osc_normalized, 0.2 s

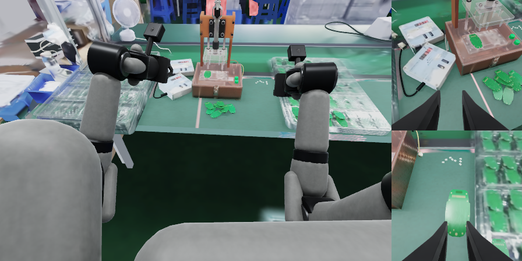R 612 -222 109, 79 -6 -61, -7 -100 0, 20. L 611 153 181, 77 -36 -53, -43 -90 1, 23. Base. Camera 63 60 483, 69 1 -72, -1 -100 -3

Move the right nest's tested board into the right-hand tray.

[-0.095, -0.341, -0.055, 0.005, 0.019, -0.005, 0.69, 0.023, 0.014, -0.004, 0.016, -0.006, 0.052, 0.47, 0.000, 0.000, 0.000]
